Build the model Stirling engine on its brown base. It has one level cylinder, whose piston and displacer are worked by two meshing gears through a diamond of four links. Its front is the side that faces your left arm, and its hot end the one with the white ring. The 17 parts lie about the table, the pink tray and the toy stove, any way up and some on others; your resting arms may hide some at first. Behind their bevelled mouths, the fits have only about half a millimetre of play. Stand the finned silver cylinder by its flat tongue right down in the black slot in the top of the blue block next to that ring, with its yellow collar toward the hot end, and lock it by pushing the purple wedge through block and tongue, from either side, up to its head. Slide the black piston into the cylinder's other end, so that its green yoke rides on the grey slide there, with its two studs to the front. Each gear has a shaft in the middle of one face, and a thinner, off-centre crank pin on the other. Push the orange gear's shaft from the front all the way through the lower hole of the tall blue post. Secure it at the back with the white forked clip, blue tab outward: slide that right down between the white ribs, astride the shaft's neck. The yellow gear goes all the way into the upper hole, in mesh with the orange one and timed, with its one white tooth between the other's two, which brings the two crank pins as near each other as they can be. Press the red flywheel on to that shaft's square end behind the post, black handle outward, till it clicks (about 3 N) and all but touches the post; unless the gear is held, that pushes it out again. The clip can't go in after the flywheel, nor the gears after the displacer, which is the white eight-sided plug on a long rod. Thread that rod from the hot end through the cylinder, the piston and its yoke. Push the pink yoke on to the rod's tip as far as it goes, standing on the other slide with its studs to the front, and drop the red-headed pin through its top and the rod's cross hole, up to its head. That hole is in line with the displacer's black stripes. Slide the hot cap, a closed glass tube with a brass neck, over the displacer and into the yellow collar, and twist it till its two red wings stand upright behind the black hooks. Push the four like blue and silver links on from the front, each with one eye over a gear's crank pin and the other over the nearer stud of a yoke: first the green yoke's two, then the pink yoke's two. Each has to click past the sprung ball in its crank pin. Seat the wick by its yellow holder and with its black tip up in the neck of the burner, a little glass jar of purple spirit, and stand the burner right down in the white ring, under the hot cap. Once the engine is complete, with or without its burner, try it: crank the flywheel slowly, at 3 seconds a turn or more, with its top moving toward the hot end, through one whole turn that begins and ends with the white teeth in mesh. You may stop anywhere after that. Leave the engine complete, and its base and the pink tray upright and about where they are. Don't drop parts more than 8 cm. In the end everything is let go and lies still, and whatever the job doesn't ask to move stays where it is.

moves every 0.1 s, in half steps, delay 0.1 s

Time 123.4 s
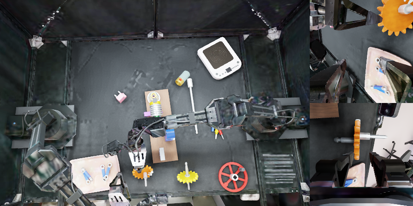C576 R487747240497577436514437424029 L472732233499560580519579441053

R493528491
R495528490
R497526488
R495526490
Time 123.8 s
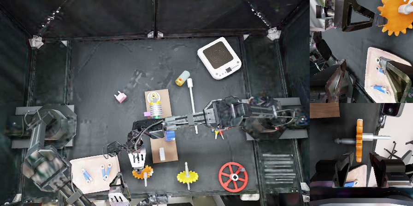C576 R487750239497577436513437423029 L472732233499560580519579441053

R497526490
R496520496
R494514500
R496514500
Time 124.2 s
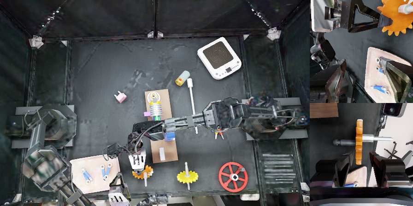C576 R487751237497577436513437423029 L472732233499560580519579441053

R496512500
R496514500
R496512500
R498510498
R498506500
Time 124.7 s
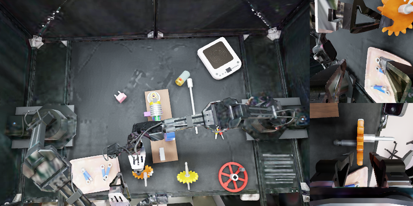C576 R486752237497577437512437423029 L472732233499560580519579441053

hold
hold
hold
R500500500500500500471
